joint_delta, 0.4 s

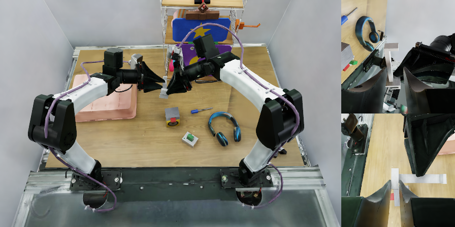R joints 27 96 82 -35 -61 -32, 285 -3 239, -12 92 -37, 98 4 -22, 12. L joints -19 95 63 1 57 -71, 328 30 226, 19 -94 -28, 20 -24 95, 27. Camera -167 -19 861, 49 2 -87, -1 -100 -2

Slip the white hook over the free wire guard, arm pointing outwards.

R500500501503503502488 L480518479553478468500
